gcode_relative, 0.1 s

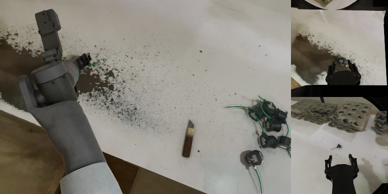R 465 -430 178, 73 33 -60, 39 -92 -3, 72. L 365 793 58, 53 28 -80, 57 -82 9, 51. Camera 113 508 758, 29 11 -95, 30 -95 -1

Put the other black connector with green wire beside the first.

T2 G91 G1 X2.5 Y0.9 Z-7.8 A0.0 B0.0 C0.0 S51.6
